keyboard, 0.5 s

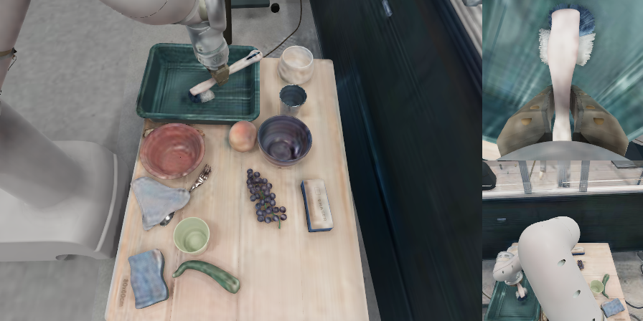R -59 725 637, 10 99 6, -52 0 85, 25. Camera 768, 0 89 45, 100 -1 0

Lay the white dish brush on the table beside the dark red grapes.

> r30 s8 x25
